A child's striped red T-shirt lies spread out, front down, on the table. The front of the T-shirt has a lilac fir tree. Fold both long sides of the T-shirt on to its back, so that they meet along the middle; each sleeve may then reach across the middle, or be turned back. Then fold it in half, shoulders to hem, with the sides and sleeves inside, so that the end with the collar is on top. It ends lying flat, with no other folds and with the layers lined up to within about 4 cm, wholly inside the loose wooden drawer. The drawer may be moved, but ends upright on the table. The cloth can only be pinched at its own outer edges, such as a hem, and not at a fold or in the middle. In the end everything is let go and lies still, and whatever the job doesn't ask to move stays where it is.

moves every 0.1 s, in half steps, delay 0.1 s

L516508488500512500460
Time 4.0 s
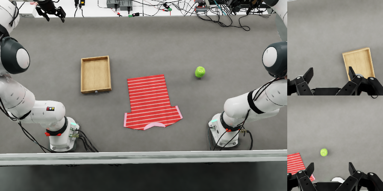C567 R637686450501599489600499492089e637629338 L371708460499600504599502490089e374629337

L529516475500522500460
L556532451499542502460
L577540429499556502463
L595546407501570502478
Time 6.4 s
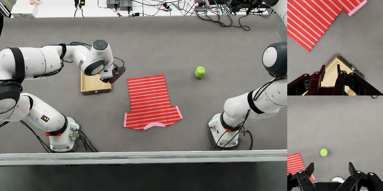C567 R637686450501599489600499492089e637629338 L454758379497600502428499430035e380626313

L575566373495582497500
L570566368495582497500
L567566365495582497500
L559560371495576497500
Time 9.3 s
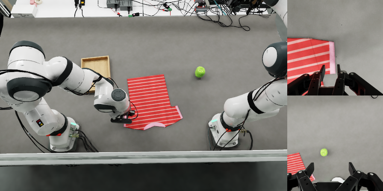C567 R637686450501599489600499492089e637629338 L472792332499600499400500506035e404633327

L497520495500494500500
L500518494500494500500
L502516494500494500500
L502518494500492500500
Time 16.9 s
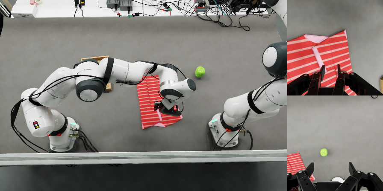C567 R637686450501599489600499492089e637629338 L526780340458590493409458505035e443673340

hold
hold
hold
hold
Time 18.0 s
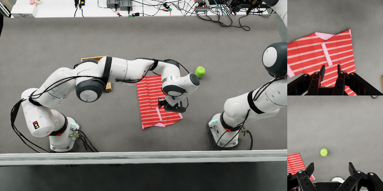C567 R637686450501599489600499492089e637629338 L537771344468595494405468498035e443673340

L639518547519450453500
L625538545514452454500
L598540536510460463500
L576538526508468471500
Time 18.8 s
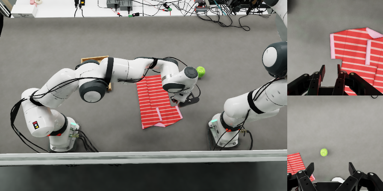C567 R637686450501599489600499492089e637629338 L562775353502600497405501469035e445677341

L502504501504494501500
L502506501504494501500
L502506501
L502506501
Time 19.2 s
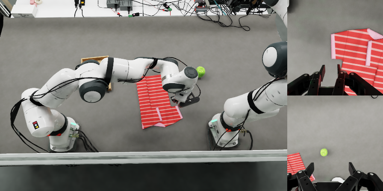C567 R637686450501599489600499492089e637629338 L562775352502600497406501466035e445677341

L501504502
L501504504
L501502504
L501500504
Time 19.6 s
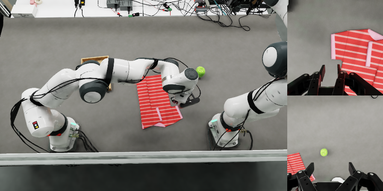C567 R637686450501599489600499492089e637629338 L562775352501600499406501466035e445677340

hold
hold
hold
hold
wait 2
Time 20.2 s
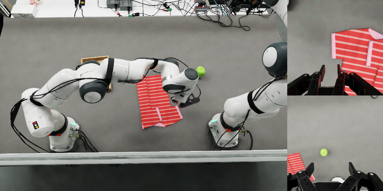C567 R637686450501599489600499492089e637629338 L562775353502600499406501466035e445677341

hold
hold
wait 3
L505524481
L512548464501502502500
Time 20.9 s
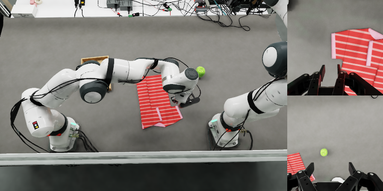C567 R637686450501599489600499492089e637629338 L562776353501600499406501466035e446678340

L514552462
L517562465
L517560476
L516556486500500500500
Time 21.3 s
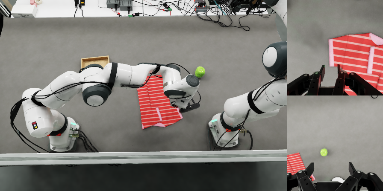C567 R637686450501599489600499492089e637629338 L563783347499600499405499467035e448682338

L517548490
L518540496
L515532500
L512524501
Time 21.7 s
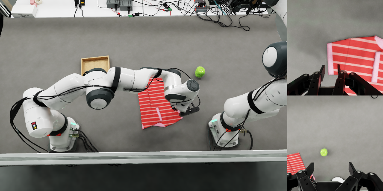C567 R637686450501599489600499492089e637629338 L564791344498600499405497468035e450688337

L512520503
L512518503
L512518503
L512520503
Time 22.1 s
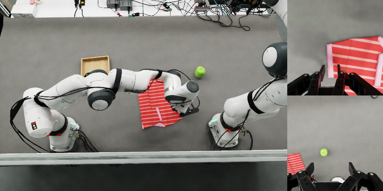C567 R637686450501599489600499492089e637629338 L564794344497600499405497468035e450691337

L512516503
L510510503
L510504503
L510502503
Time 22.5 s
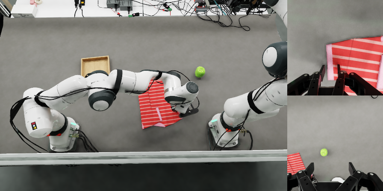C567 R637686450501599489600499492089e637629338 L564796344497600499405497468035e451692336

L510500503
L510500503
L508500502
hold
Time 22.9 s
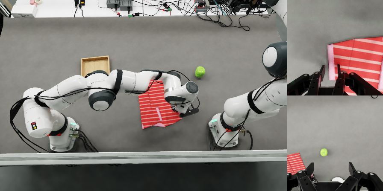C567 R637686450501599489600499492089e637629338 L565796344499600499405498468035e451692336

hold
hold
hold
hold
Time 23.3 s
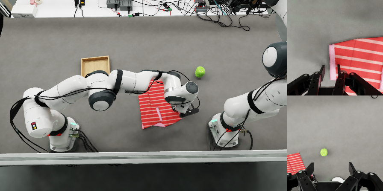C567 R637686450501599489600499492089e637629338 L566796345499600499405499468035e451692336

L498500499502500501465
L498498499502500501465
L498498499502500501466
L498500499500500500482
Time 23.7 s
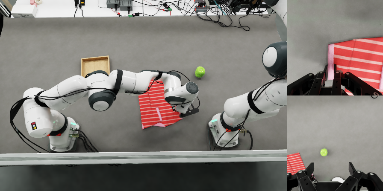C567 R637686450501599489600499492089e637629338 L566796344499600500405499468012e451692336

L498500501500500500489
L498500499500500500489
L500478500501500496489
L504458501500500494490
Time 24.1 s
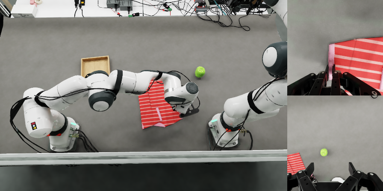C567 R637686450501599489600499492089e637629338 L566796344500600500405500467012e451691336

L500420500501500488490
L489388501502500486490
L465360499503500482490
L441346495503500482490
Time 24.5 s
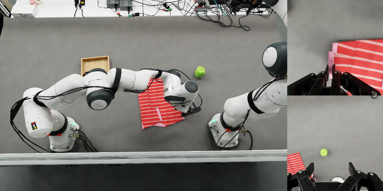C567 R637686450501599489600499492089e637629338 L570788345508600501406508467012e449685337

L409350490502502484490
L383360488504502485490
L356388482504502485490
L336410477504500485490
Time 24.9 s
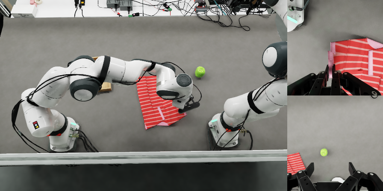C567 R637686450501599489600499492089e637629338 L563764344521598502408520468012e435661338

L320440475502500484490
L312458475502500484490
L310482474502498484490
L312496475503498482490
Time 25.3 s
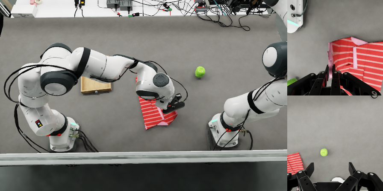C567 R637686450501599489600499492089e637629338 L542758341531595504410531469012e418642335

L320516477503496482490
L328530477503496482490
L360552483501496488490
L392568492502496492490
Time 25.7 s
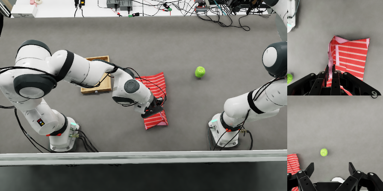C567 R637686450501599489600499492089e637629338 L522763337539592504413538469012e407634330

L436572500
L473572499
L497562495
L510556492
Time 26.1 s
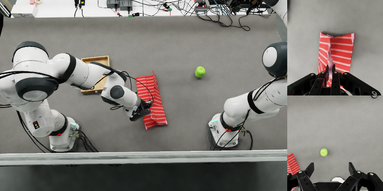C567 R637686450501599489600499492089e637629338 L509775337542591505415541468012e409635327

L515538498
L518520503
L519506507
L516498508
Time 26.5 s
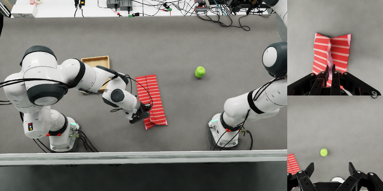C567 R637686450501599489600499492089e637629338 L509780336541591505414540468012e414637325

L514494508
L513496507
L511498505
L508500502
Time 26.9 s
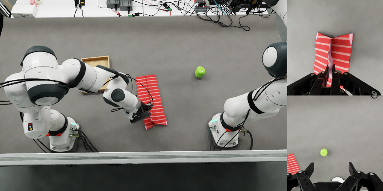C567 R637686450501599489600499492089e637629338 L510779337542591505415541468012e414637325

L504502501
L502504501
hold
hold
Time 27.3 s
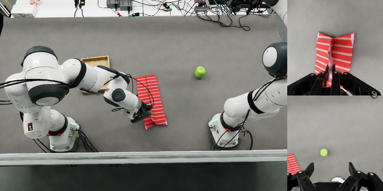C567 R637686450501599489600499492089e637629338 L511779337542591505415541468012e415638325

hold
hold
hold
hold
L498498499502500501534
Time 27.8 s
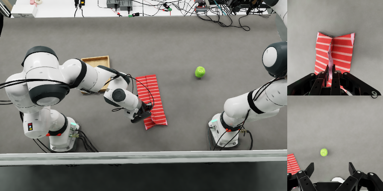C567 R637686450501599489600499492089e637629338 L511780337542591505415541468012e415638325

L498498499502500501534
L498498499502500501534
L498498499500500500522
L498498501500500500510
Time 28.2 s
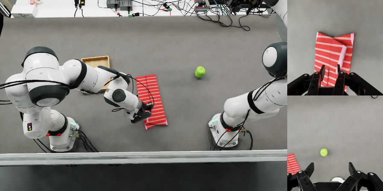C567 R637686450501599489600499492089e637629338 L511780337541591506414541469041e415638324

hold
hold
hold
hold
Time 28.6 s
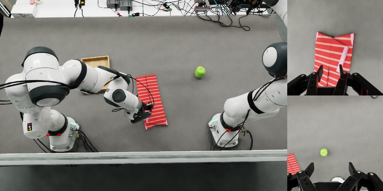C567 R637686450501599489600499492089e637629338 L511780337541591506414541469045e415638324

hold
hold
hold
L490476499
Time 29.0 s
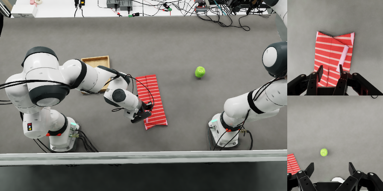C567 R637686450501599489600499492089e637629338 L511780337541591506414541468045e414637325

L479454501
L475444516499502504500
L468438535502504507500
L467450539502504507500
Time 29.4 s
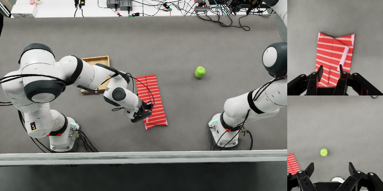C567 R637686450501599489600499492089e637629338 L511775338541591505414540468045e409635328

L462454548502504507500
L462460544502506509500
L469478579500508515500
L479492619501510521500
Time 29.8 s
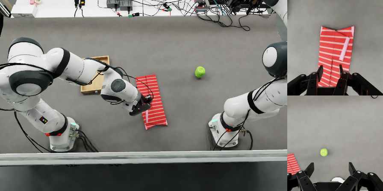C567 R637686450501599489600499492089e637629338 L507769345537593505412537470045e401633332

L493504651500512525500
L512510665495512526500
L532518660489512524500
L542528654486514523500
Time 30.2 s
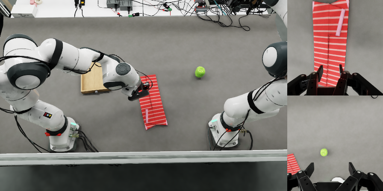C567 R637686450501599489600499492089e637629338 L501767373521597509406522475045e398634340

L545538657486516523500
L544544661486516523500
L543544650486516521500
L544542638487516519500
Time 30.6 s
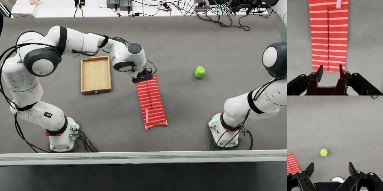C567 R637686450501599489600499492089e637629338 L502769399507600505402508479045e402643355

L543538602490514514500
L544534576491512510500
L540528536492510506500
L532522511495508503500
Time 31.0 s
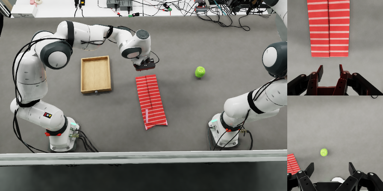C567 R637686450501599489600499492089e637629338 L504772415500600501402500482045e406652365

L528518495496508501500
L522516489496508499500
L517514490496508499500
L517516492496508499500
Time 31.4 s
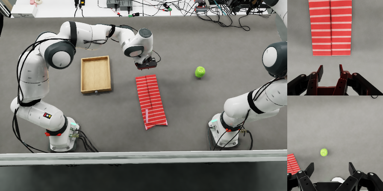C567 R637686450501599489600499492089e637629338 L506772415499600501401500483045e408655366

L515514491496506499500
L512512493
L510508494
L505502497
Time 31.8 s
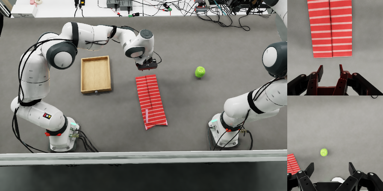C567 R637686450501599489600499492089e637629338 L508774414499600501401499486045e409656367

hold
L499496498
L499496498
L497496495
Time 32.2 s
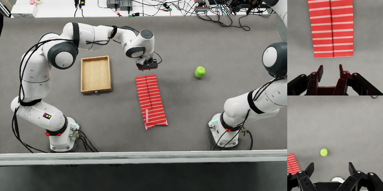C567 R637686450501599489600499492089e637629338 L508774415500600500401500486045e410657367

L497496495
L497498497
L496498499
L496498499
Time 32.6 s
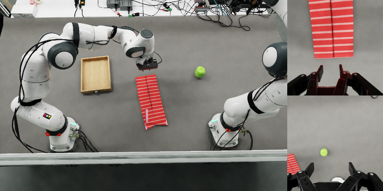C567 R637686450501599489600499492089e637629338 L508774414500600499401500486045e410657367

L496498499
L496524484500498500500
L498548470499496502500
L498552468
L506564470502494499500
L511566476503492497500
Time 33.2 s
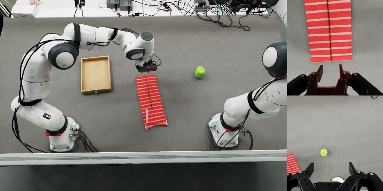C567 R637686450501599489600499492089e637629338 L507779410498600498401498486045e411657367

L511566482505492497500
L509560488505494497500
L508552494505496497500
L508544500507496498500
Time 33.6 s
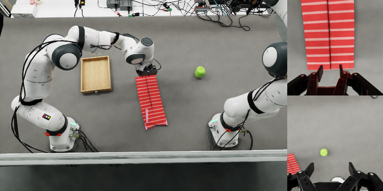C567 R637686450501599489600499492089e637629338 L507787407498600496401498484045e413660368

L507538504507496498500
L507534504509496498500
L509532504509498498500
L510532503509498498500
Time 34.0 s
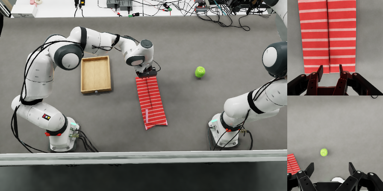C567 R637686450501599489600499492089e637629338 L507790407498600496401498484045e414661369

L510532503507498498500
L510528503507496498500
L511522505507496498500
L511518505507498498500
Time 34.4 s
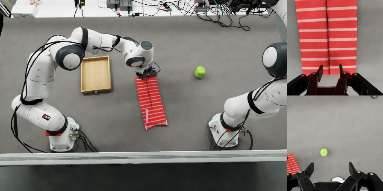C567 R637686450501599489600499492089e637629338 L507793407498600496401498484045e414662369

L511514505509498498500
L513512507509498498500
L513512507509498498500
L509512504507498498500
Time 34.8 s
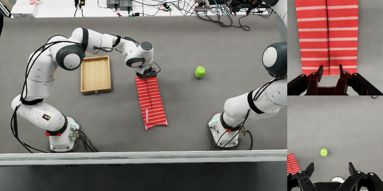C567 R637686450501599489600499492089e637629338 L507793407498600498401498483045e414663369

L506510502
L503506503
L499502502
hold
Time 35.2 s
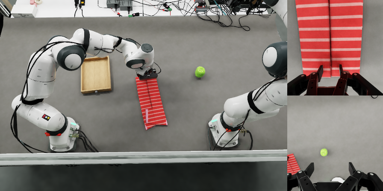C567 R637686450501599489600499492089e637629338 L508795407499600500402499483045e415664370

hold
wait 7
L500496500500500500460
L498498499500500500460
L498498499500500500460
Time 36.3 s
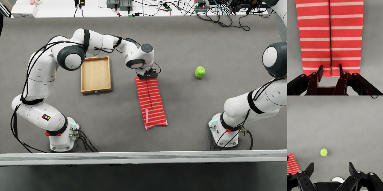C567 R637686450501599489600499492089e637629338 L508795408499600500402499483037e415664370

L498498499500500500472
L491508494498500501486
L492510492498500501489
L494510492498500501489
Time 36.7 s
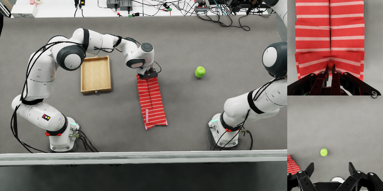C567 R637686450501599489600499492089e637629338 L509794408500600501402500483012e415663369

L495506495498500501489
L497506497
L497504497
L497504497
L497504497
L499504498
L499504498
L499504496
L499504496
L496480499
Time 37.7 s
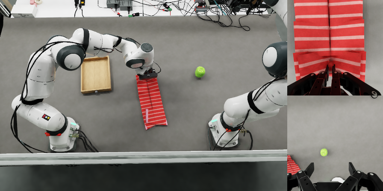C567 R637686450501599489600499492089e637629338 L508794408499600500402499483012e414663370

L493456502
L485412509498498499490
L481370516501496498490
L473326522502492499490
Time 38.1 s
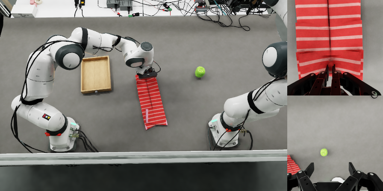C567 R637686450501599489600499492089e637629338 L507789409499600499402499481012e412660369

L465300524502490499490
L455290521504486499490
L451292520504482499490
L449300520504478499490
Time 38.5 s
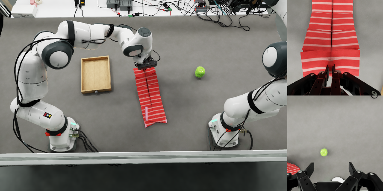C567 R637686450501599489600499492089e637629338 L503763414499600500404499472009e405650363

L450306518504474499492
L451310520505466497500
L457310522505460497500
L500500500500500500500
